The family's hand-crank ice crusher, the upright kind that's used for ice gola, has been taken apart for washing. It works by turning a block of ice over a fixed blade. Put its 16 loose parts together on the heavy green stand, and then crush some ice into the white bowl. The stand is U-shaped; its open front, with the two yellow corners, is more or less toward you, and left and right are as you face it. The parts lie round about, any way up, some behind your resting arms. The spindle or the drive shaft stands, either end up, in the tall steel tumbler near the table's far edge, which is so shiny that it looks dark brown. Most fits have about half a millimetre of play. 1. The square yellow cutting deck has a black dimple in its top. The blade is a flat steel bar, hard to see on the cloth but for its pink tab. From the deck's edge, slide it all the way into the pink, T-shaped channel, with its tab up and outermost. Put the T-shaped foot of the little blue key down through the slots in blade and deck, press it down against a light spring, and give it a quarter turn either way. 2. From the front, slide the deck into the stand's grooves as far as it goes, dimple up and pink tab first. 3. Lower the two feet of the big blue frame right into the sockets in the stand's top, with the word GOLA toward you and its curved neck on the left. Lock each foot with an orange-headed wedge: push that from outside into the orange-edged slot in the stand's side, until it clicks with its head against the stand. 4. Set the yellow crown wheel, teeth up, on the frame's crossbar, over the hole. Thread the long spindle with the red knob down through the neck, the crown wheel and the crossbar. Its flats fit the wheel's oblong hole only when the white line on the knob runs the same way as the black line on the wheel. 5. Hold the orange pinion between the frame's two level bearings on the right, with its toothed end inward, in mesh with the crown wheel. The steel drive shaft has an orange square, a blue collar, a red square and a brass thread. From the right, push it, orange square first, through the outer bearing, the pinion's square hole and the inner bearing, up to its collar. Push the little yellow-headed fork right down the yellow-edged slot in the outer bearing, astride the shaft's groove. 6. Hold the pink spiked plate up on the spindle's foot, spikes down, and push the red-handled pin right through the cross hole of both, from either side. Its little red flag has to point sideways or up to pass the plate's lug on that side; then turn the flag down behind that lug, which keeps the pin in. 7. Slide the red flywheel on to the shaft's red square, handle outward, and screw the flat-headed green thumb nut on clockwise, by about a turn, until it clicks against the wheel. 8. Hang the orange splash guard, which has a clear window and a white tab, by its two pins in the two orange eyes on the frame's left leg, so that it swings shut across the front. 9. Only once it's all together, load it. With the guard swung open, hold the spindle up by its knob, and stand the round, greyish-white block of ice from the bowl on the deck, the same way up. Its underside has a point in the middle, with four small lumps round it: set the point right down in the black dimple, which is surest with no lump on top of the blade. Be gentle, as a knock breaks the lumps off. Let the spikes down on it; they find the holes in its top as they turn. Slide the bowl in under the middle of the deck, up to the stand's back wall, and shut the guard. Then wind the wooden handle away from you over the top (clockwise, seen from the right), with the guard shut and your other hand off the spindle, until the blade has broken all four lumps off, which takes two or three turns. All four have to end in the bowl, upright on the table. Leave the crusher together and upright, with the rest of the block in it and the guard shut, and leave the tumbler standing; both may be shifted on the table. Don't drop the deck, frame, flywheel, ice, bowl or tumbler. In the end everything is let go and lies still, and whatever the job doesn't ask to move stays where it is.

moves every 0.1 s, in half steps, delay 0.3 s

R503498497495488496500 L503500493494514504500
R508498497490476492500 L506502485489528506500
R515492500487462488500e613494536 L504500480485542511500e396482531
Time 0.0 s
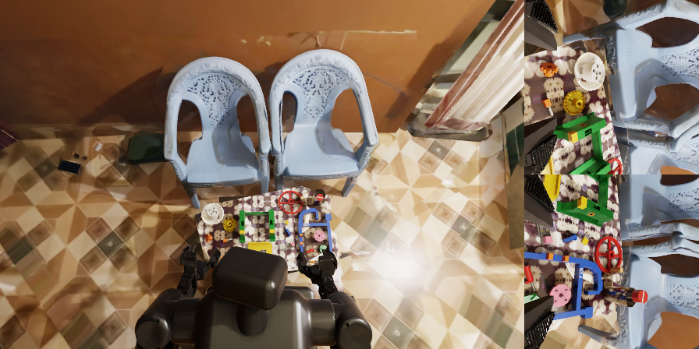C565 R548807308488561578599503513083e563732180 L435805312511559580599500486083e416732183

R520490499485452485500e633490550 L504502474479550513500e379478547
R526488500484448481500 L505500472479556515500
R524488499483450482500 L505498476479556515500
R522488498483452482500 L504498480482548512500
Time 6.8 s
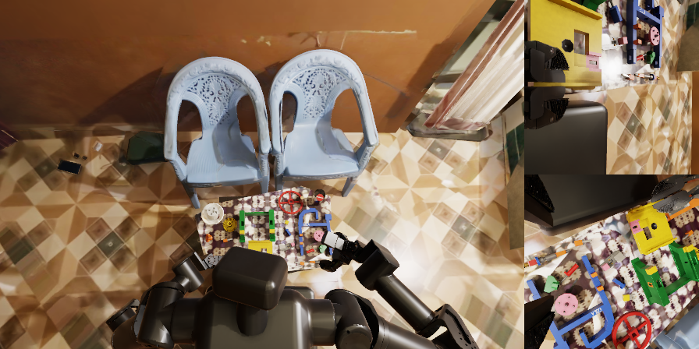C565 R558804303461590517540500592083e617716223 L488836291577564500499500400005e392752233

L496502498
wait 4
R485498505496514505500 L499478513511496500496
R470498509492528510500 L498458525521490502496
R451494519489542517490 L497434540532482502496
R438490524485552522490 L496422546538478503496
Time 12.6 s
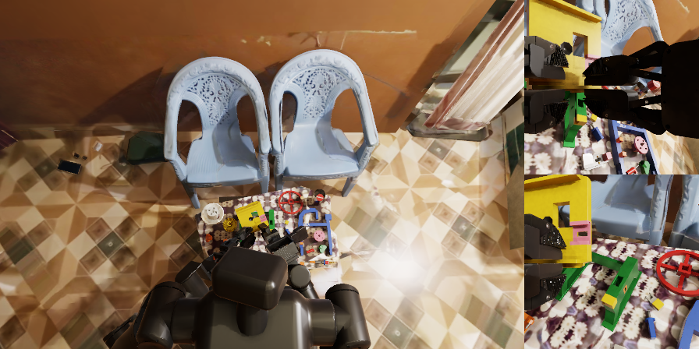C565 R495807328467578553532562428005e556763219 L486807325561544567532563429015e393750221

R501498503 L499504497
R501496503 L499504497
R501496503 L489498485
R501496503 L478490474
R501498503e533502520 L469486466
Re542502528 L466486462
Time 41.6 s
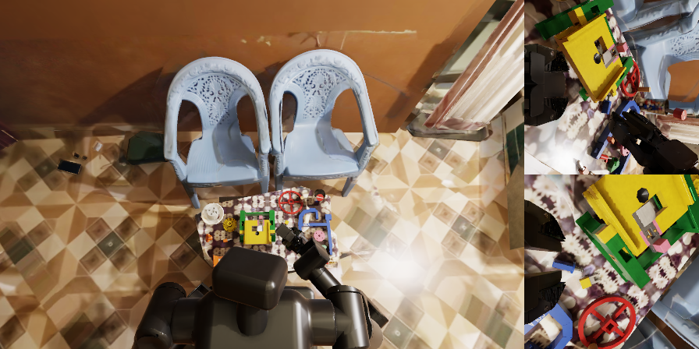C565 R527837329480587546569479570025e578760235 L487832307554550568578500438000e409752206

R510506496498512506500
R503504497
hold
hold
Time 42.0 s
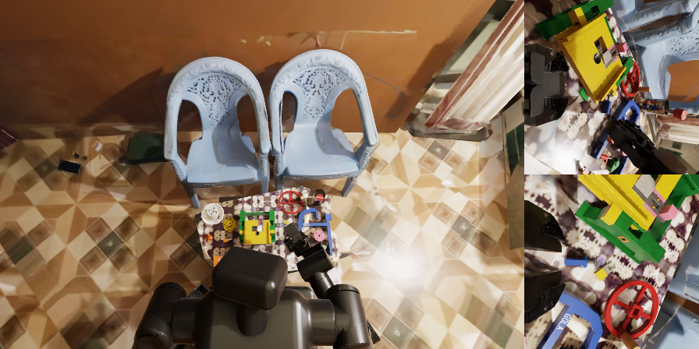C565 R531840327482586548583488554025e570762226 L487832307554550568578500438000e409752206

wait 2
R496512509
R495524517502500501500
R490536524
R490542524502502501500
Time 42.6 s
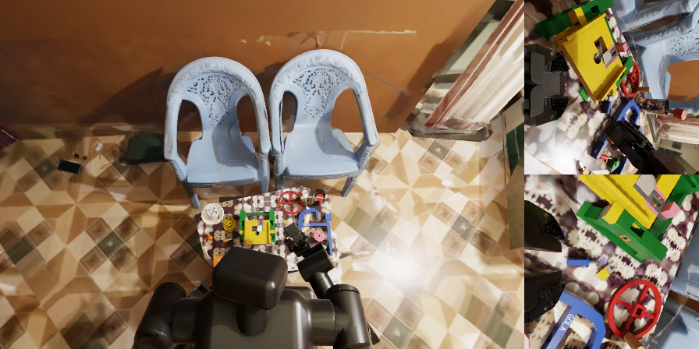C565 R531841327482586547584489553025e569762226 L487832307554550568578500438000e409752206

R490532520
R494524510e507502520
R497514507e514500519
R503508508
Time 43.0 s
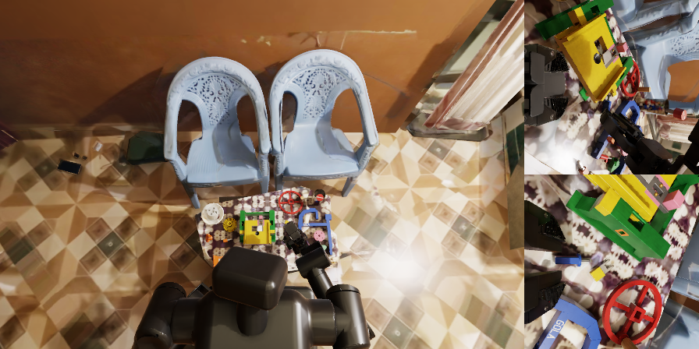C565 R529847331481585549584488553025e567763229 L487832307554550568578500438000e409752206

R498504504501498498476
R497500501501500498476
R500500500500500500483
R500500500500500500492
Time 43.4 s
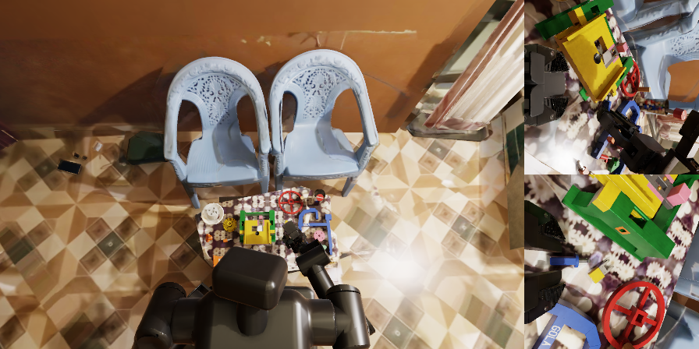C565 R529850333481585549584488553022e568763232 L487832307554550568578500438000e409752206

R500500500500500500492
R500500500500500500492
hold
hold
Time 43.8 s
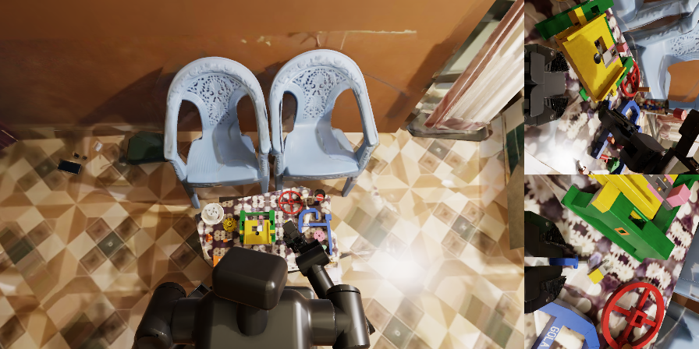C565 R529850333481585549584488553010e568763232 L487832307554550568578500438000e408751206

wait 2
R502480501 L470500499
R500460500 L441500497
R496440505503486486492 L416502498
R491432505509474473492 L415502497
R483436510513462464492 L429502499
R477446510512456460492 L450504497
R478452511511454457492 L477502497
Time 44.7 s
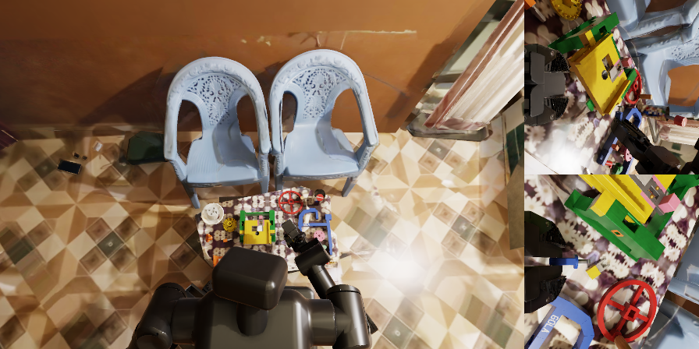C565 R530840333486586549578479559010e572762236 L473832306554549568578500437000e402748206

R477452510511454457492 L492504499
R479454509512452455492
R479454509514452456492
R479456509514454456492
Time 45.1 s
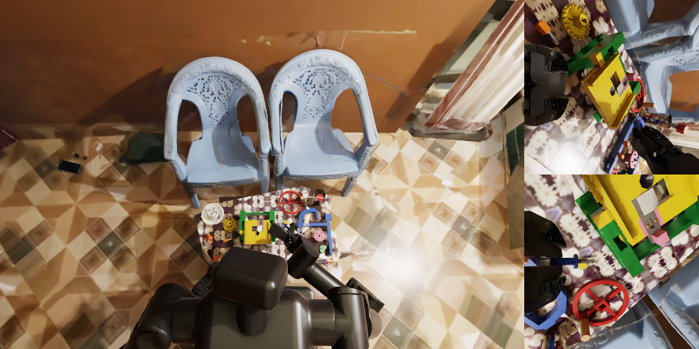C565 R527830335497585553547455576010e580759250 L467832306554550568578501438000e398745206

R477460508512454455492
R474472500510452454492
R474474500512450451492
R472480506512452451492
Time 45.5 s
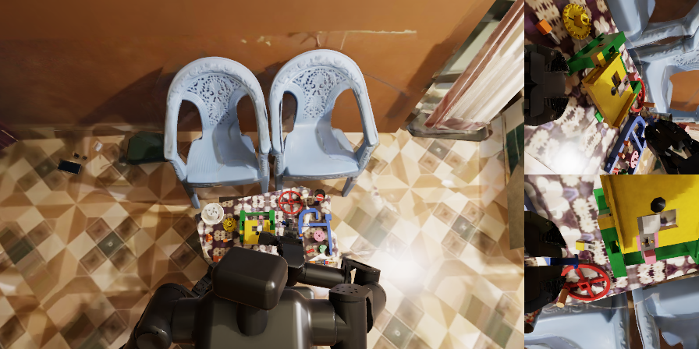C565 R524822338503580560512440579010e582754267 L467832306554550568578501438000e398745206

R470484509513456453492
R467486512515456454492e482490529
R465490512513454453491e495500502
R467498506511458453491
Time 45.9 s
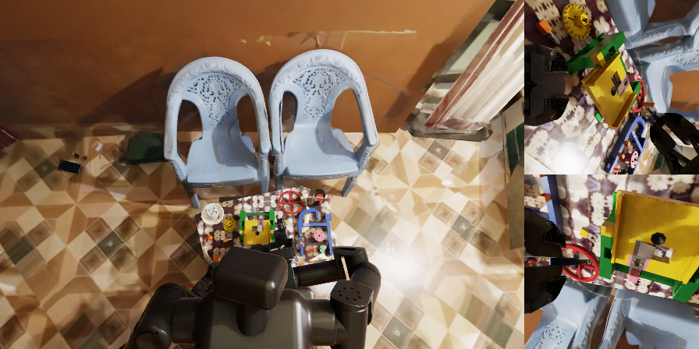C565 R518816338507574567466438571010e578749279 L467832306554550568578500438000e398745206

R462494508512458455491
R455492510514456456491
R455492510514456456491
R453492509512456455491e489482526
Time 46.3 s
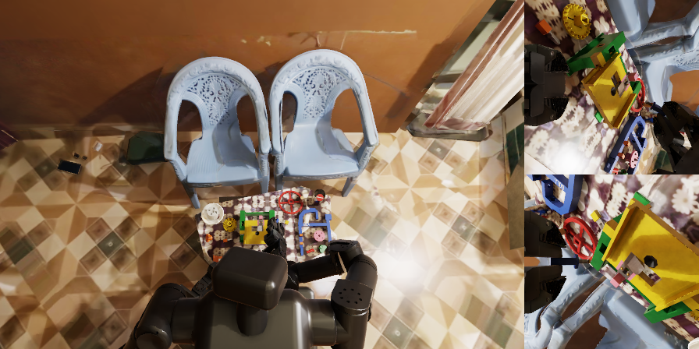C565 R510814339507565576428450549010e575747285 L467832306554550568578500438000e398745206

R453490509512456455491e491478527
R458492508512460460491
R458494508511462463491
R469506507509472473491
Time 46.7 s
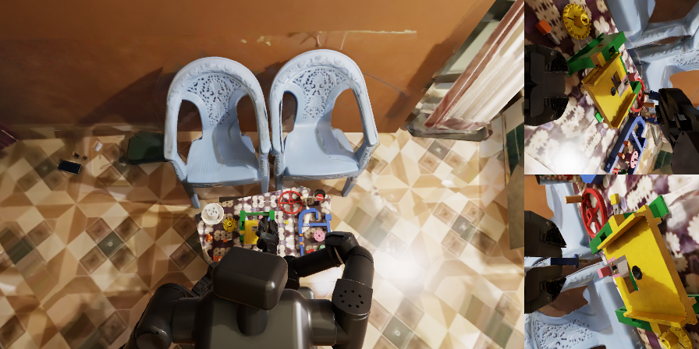C565 R501813341501557582405475519010e571743291 L467832306554550568578500438000e398745206

R481516505507480483491
R491528501504490491491
R495534502502496496491
R496532498e498524478
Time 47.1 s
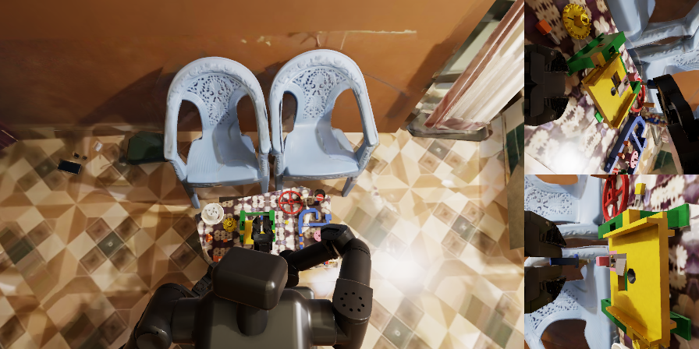C565 R494814342494552585400496495010e568740296 L467832306554550568578500438000e398745206

R501528498e503522477
R503516499
R500504500
hold
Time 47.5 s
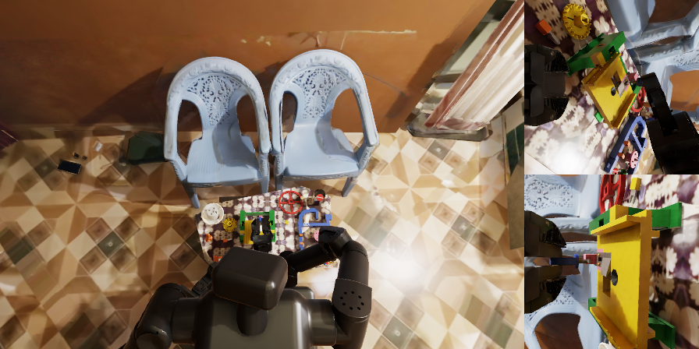C565 R493820343493551586400499492010e567742294 L467832306554550568578500438000e398745206

hold
R498504499
R499508497500496500491
R499510497
R502512496
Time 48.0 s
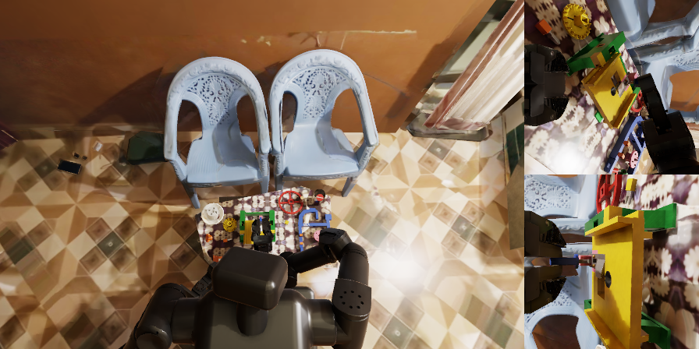C565 R493821343493551586400500492010e567743293 L467832306554550568578500438000e398745206

R502512496
R500512496
R497512497
R499516497e501514483
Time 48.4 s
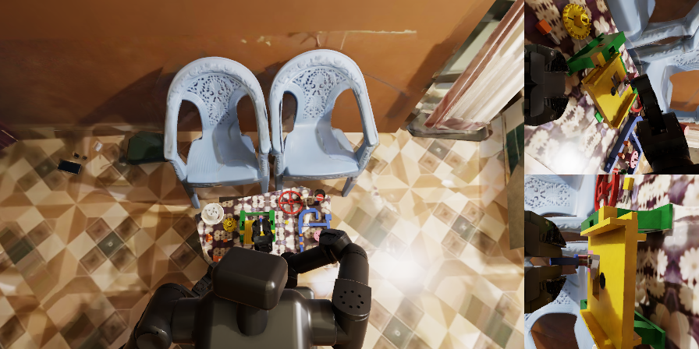C565 R493823342492551586400500491010e567744292 L467832306554550568578500438000e398745206

R500500500
R500500500500500500491
hold
hold
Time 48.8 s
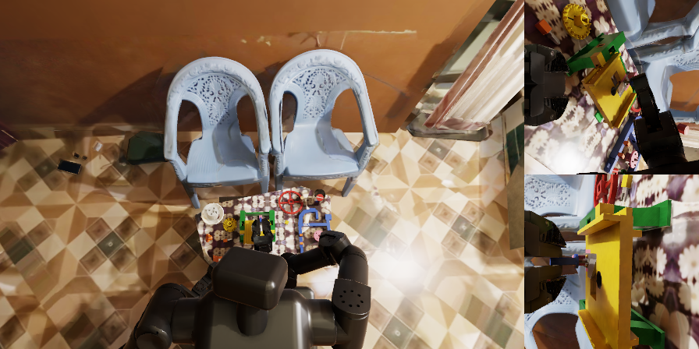C565 R493824343492550586400499491010e567745291 L467832306554550568578500438000e398745206

hold
hold
R499506497
R499512497
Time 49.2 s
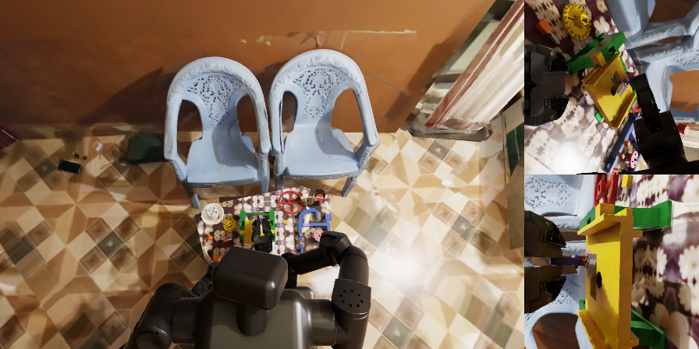C565 R493824343492550586400499491010e567746290 L467832306554550568578500438000e398745206

R500516496
R500500500500500500492
R500500500
hold
hold
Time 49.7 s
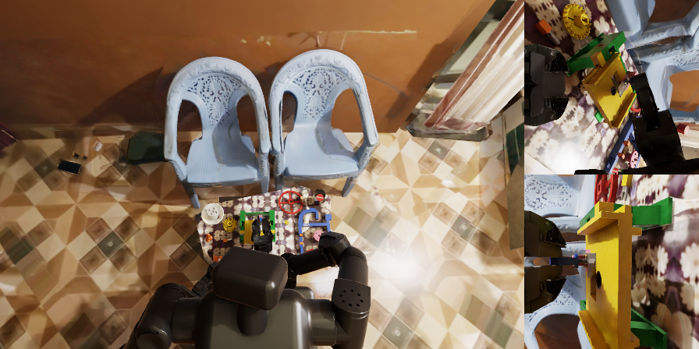C565 R493824344492549587400499492010e566746290 L467832306554550568578500438000e398745206

hold
R497500501
R497502503
R498504504
R499502502
R502500501
R503500499
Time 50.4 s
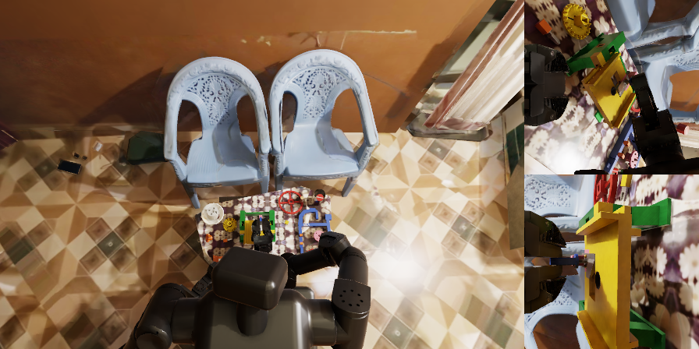C565 R493824344492549587400499492010e566746290 L467832306554550568578500438000e398745206

R503500497e506506490
R502504494e505510487
R500508494
R498510495
R497510497
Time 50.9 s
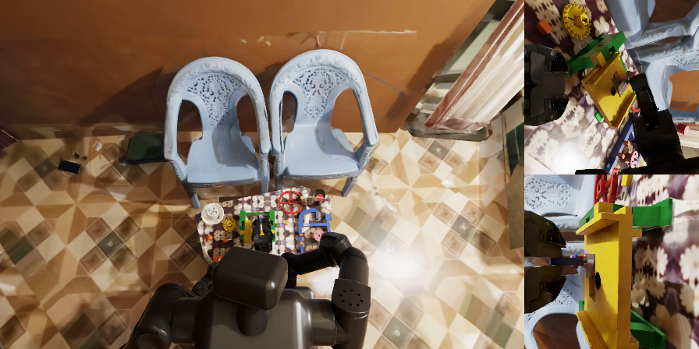C565 R493824344492549587400499491010e567747289 L467832306554550568578500438000e398745206

R495506496
R499504497
R501502498
hold
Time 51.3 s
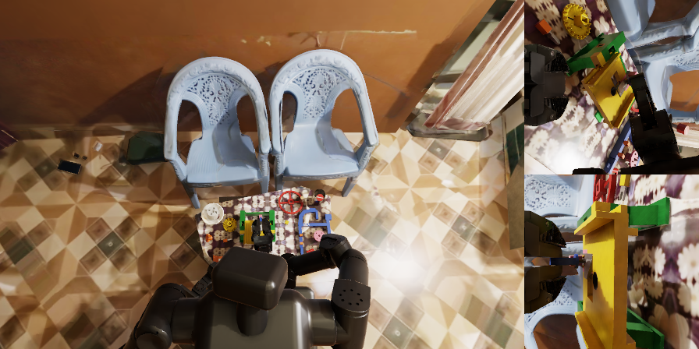C565 R493825344492549587400499492010e567748288 L467832306554550568578500438000e398745206

hold
hold
R499504497
R500500500
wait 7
R499506497
R500510494
R500500500
hold
hold
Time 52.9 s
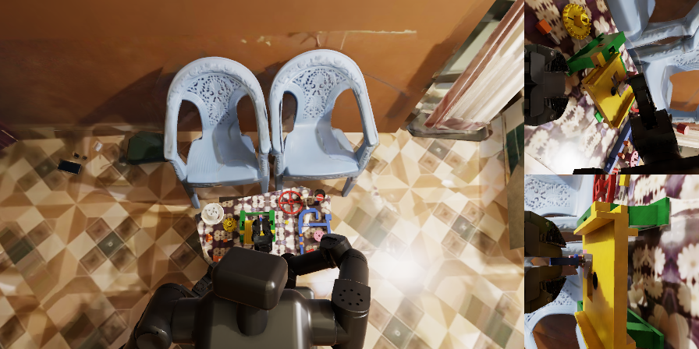C565 R493825344492549587400499492010e567747288 L467832306554550568578500438000e398745206

hold
hold
R498500499
R497502501
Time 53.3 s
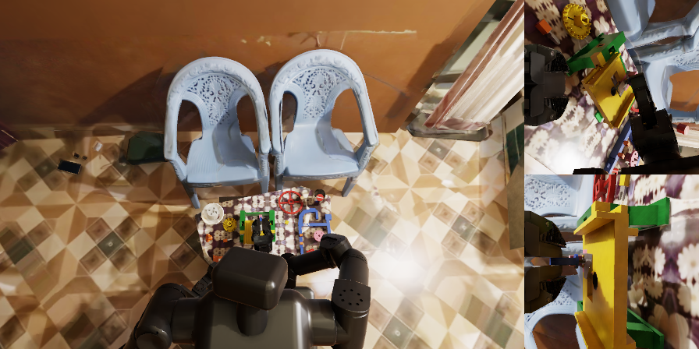C565 R493825344492549587400499491010e567747288 L467832306554550568578500438000e398745206

R499502502
R501500503
R502500501
R504498502
R503498499
R503502497
R502504496e501510487
R500508496e500512485
R499508497
R496506498
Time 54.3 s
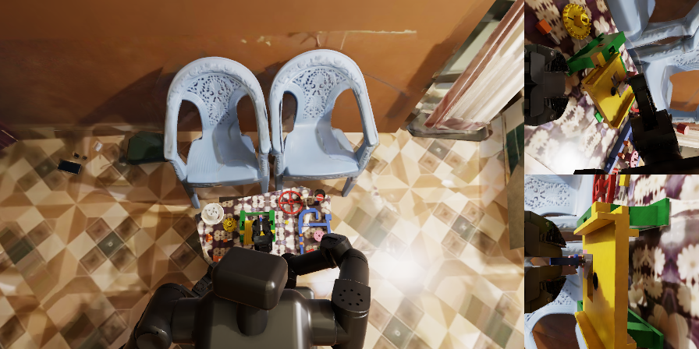C565 R493825344492549587400499491010e567747288 L467832306554550568578500438000e398745206

R498504499
R500500500
hold
R500498500
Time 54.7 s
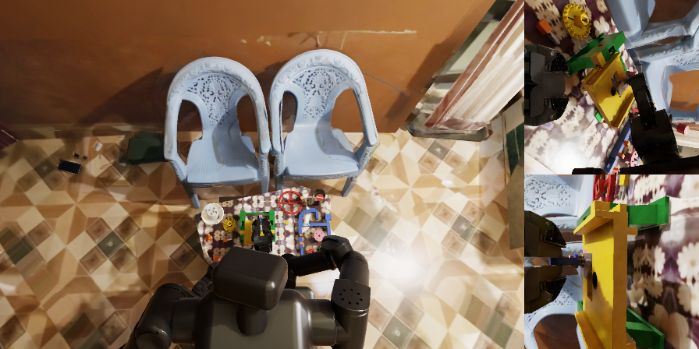C565 R493825344492549587400498492010e568748287 L467832306554550568578500438000e398745206

R500500500
R500502500
R500500500
hold
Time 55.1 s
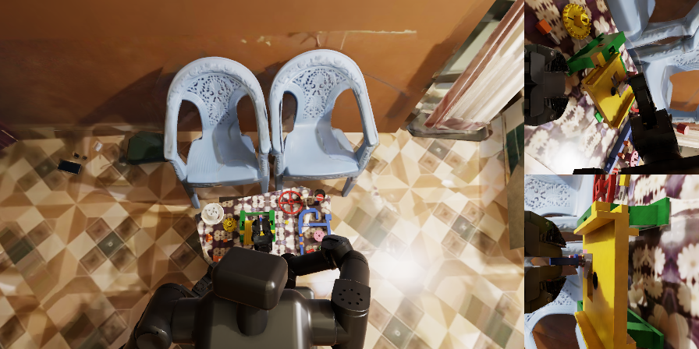C565 R493825344492549587400499491010e568748287 L467832306554550568578500438000e398745206

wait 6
R499506497
R500510494498498499491
R500510494
R500500500500500500492
hold
R501500498
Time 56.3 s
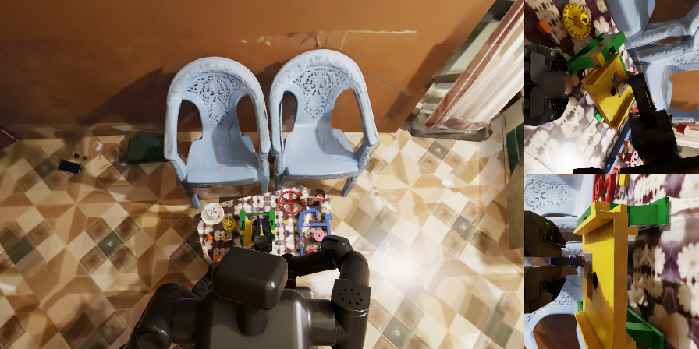C565 R493825344492549587400498491010e568748287 L467832306554550568578500438000e398745206

hold
R501500498500508500491
R501500498500518500492
R500502500500518500492
R499502502500514500492
R499502502500498500492
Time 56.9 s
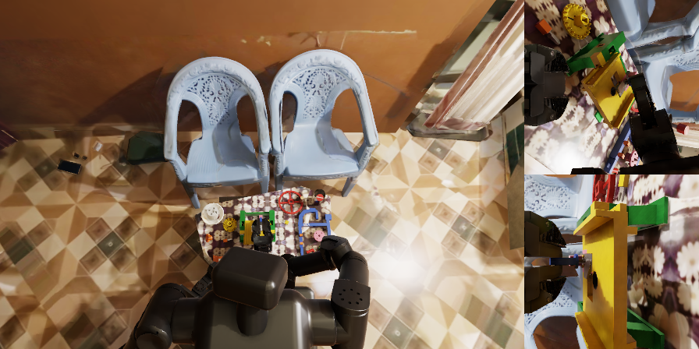C565 R493825343495549587400499495010e567749286 L467832306554550568578500438000e398745206

R500500500500484500492
R500498500498478499492
R501498498498478499492e540486502
R499498497500478500492e539486499
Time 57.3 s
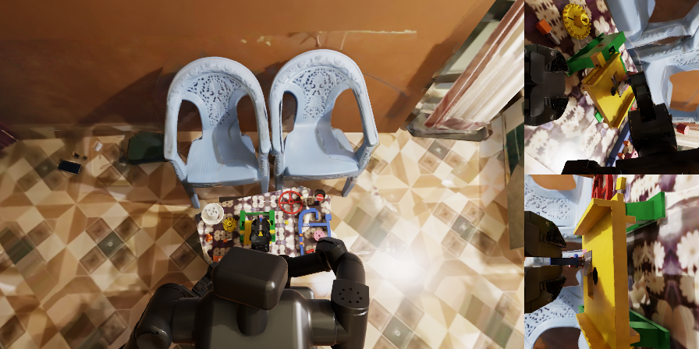C565 R493825344498548587400498499010e564750286 L467832306554550568578500438000e398745206

R501502498500478500491
R500506500500490500491
R500506500501504498490
R501504498501516498490
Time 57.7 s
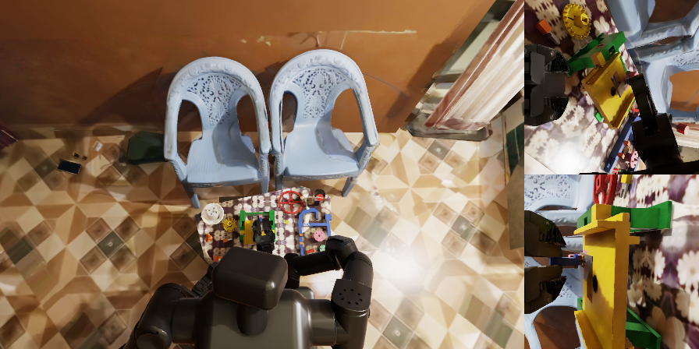C565 R493825344485549586401498484011e571748286 L467832306554550568578500438000e398745206

R501502498498520499490
R501502498498512499491
hold
hold
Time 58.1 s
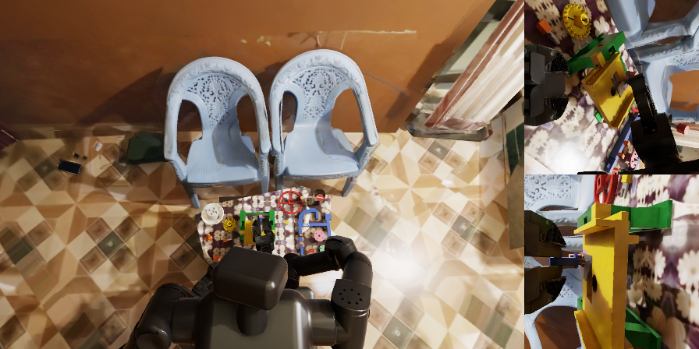C565 R493825344488548587401498487011e570748286 L467832306554550568578500438000e398745206

hold
R500500500
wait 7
R500504496
R500510494
R500510494
R500500500
R500500500500500500491
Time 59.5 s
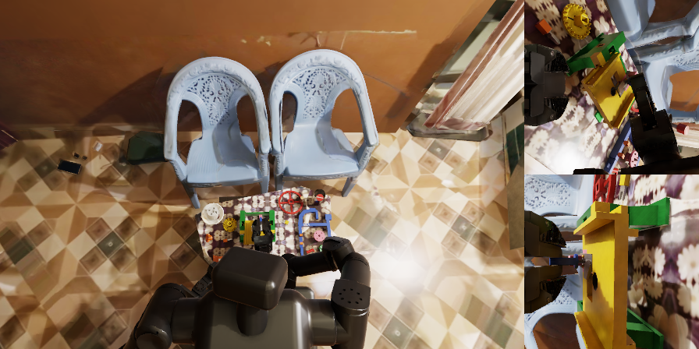C565 R493825344491549587400499491010e569749286 L467832306554550568578500438000e398745206

hold
hold
hold
hold
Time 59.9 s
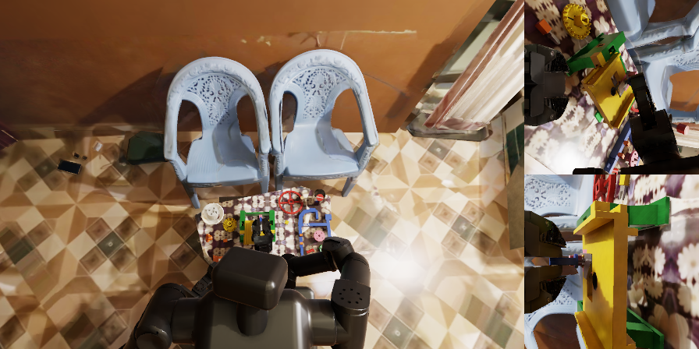C565 R493825344492549587400498491010e568749286 L467832306554550568578500438000e398745206

R498502499
R497500501
hold
R497498503
R498498504
R500496504
R501496503
R504496502
R504498502
R504502502
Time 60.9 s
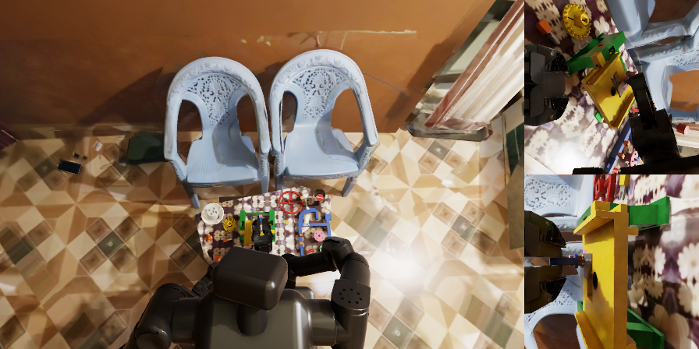C565 R493825344492549587400498491010e568749286 L467832306554550568578500438000e398745206

R504506500
R503506497
R503504497
R502502496
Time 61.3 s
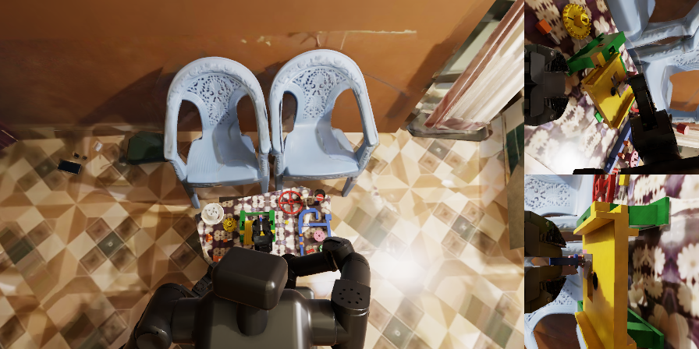C565 R493825344491548587400498491010e569749285 L467832306554550568578500438000e398745206

R500500496
R498500495
R497502497
R496502500
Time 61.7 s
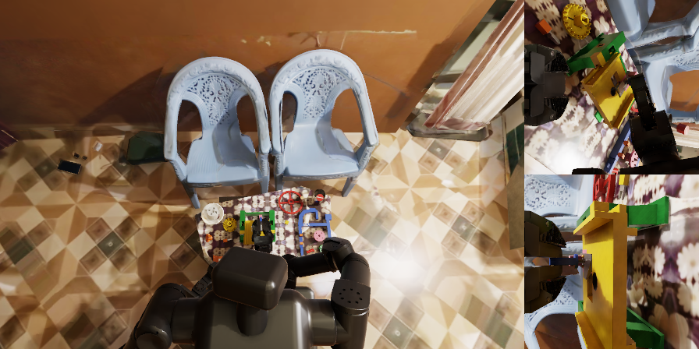C565 R493825344491548587400498491010e569749285 L467832306554550568578500438000e398745206

R496502500
R497500501e504504491
R499498502e508504492
R502496501
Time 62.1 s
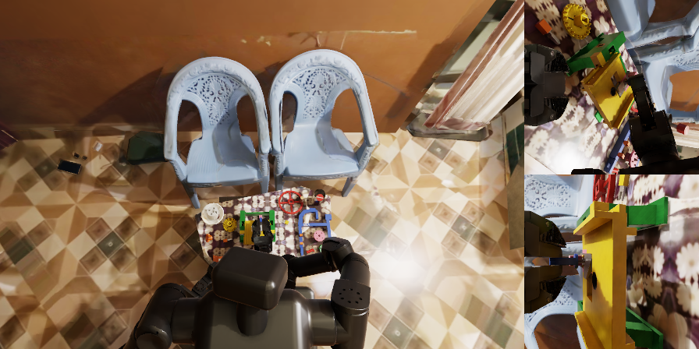C565 R493825343492548587400498492010e568749285 L467832306554550568578500438000e398745206

hold
R499500502
R499504502
R499504502
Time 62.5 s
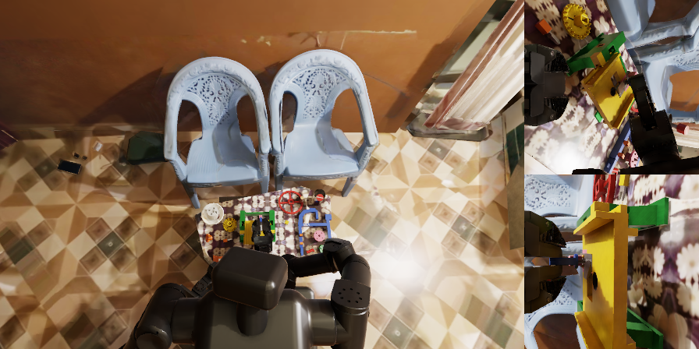C565 R493825343492549587400498491010e569750284 L467832306554550568578500438000e398745206

R500500500
hold
hold
hold
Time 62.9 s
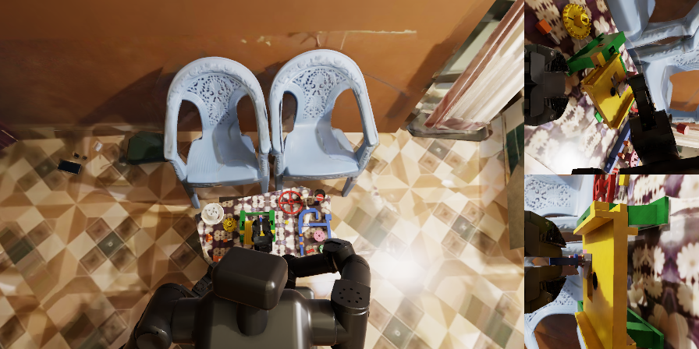C565 R493825344492548587400498492010e569750284 L467832306554550568578500438000e398745206

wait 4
R499506497
R500510496
R500510496
R500500500
R500500500500500500491
hold
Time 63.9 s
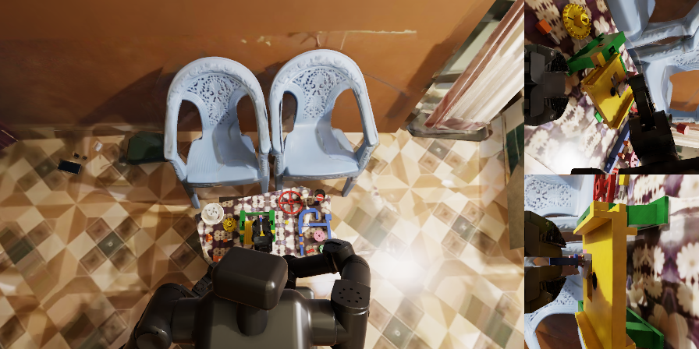C565 R493825343492548588400498491010e569750284 L467832306554550568578500438000e398745206

hold
hold
hold
R500500500
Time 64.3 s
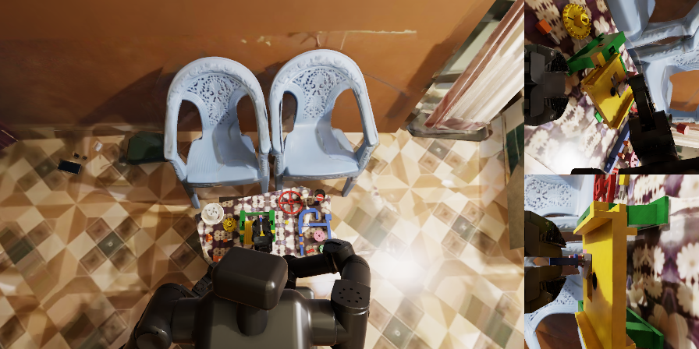C565 R493825344491548588400498491010e569750284 L467832306554550568578500438000e398745206

R500498500
R500498496
R499498491498498499491
R499498491
R499498493499498497492
R500498496
hold
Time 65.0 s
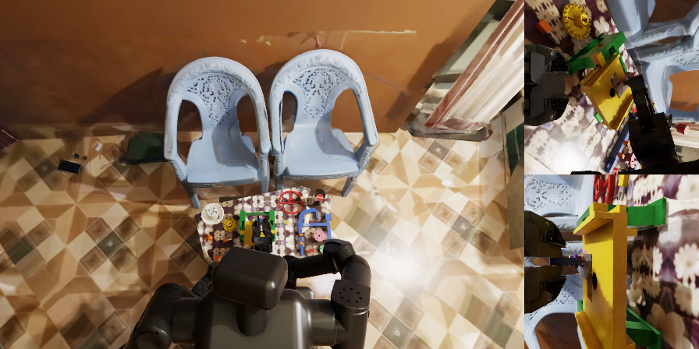C565 R493825342491548587400498491010e569750284 L467832306554550568578500438000e398745206

hold
hold
hold
hold
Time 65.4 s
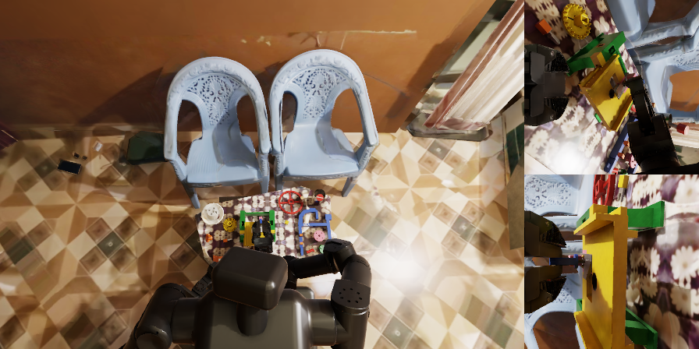C565 R493825342491549587400499490010e570750284 L467832306554550568578500438000e399746206

L528502494507500494500
L558502489513502488500
L577508486515502485500
L576508494517502485500
L556508506510502491500
L537508515504500495500
L520506525
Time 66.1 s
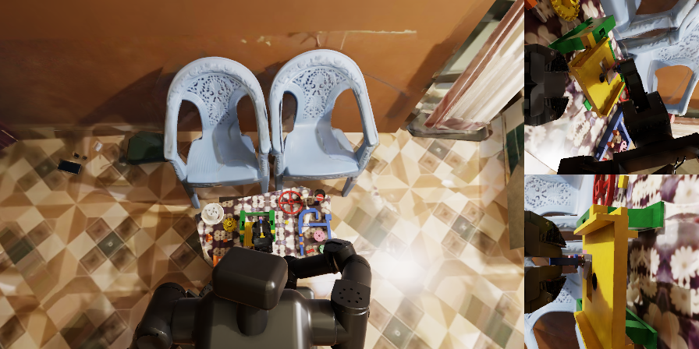C565 R493825341491549587400499490010e570750284 L478833304558539571577500437000e406750207

L516506524
L511504522
L508504516
L504504506
